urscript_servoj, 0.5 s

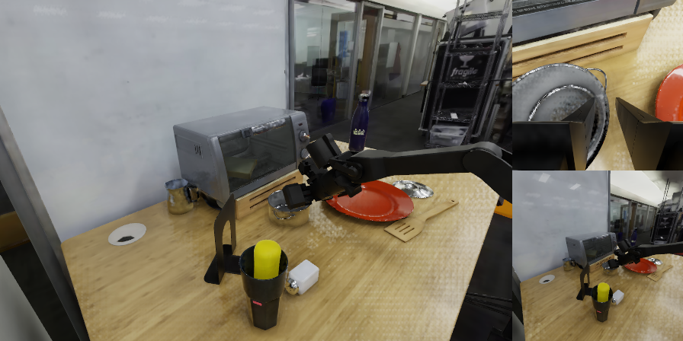R joints 2 140 119 -23 14 14, 642 -20 46, 71 -22 -67, -30 -95 -1, 25. Camera 246 482 423, 71 -57 -42, -64 -77 -3
servoj([0.0342, 2.4435, 2.0718, -0.3927, 0.2433, 0.2371])
rq_move(182)

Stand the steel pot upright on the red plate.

servoj([0.0367, 2.4441, 2.0722, -0.3904, 0.2503, 0.2399])
rq_move(255)
